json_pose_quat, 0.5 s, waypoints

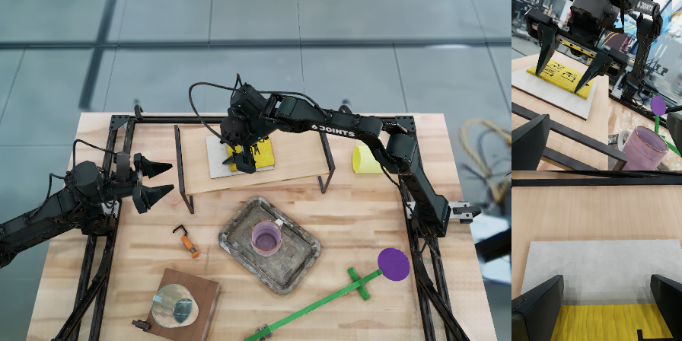R 168 100 171, -12 70 -70, 99 17 -1, 61. L 75 236 210, 27 -96 -1, -86 -25 45, 81. Camera -312 4 1072, 43 1 -91, 1 -100 -1
{"right": {"position": [0.168, 0.100, 0.171], "rotation": [0.296, -0.597, -0.704, -0.247], "gripper": 0.061}, "left": {"position": [0.075, 0.236, 0.210], "rotation": [0.541, 0.650, -0.287, 0.449], "gripper": 0.081}}

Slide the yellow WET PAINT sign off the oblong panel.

{"right": {"position": [0.168, 0.099, 0.167], "rotation": [0.295, -0.597, -0.704, -0.247], "gripper": 0.060}, "left": {"position": [0.075, 0.236, 0.209]}}
